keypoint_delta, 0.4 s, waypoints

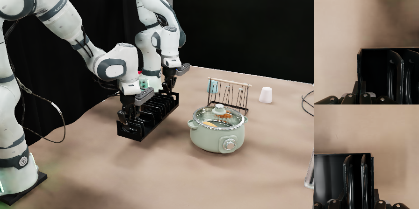R -117 621 1125, 0 100 1, -48 1 -88, 41. L 65 616 1456, 0 100 0, -48 0 -88, 4. Camera 761, 0 42 91, 100 0 0

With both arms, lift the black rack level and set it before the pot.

R535498553478500464517499534 L526499558503500503498501496
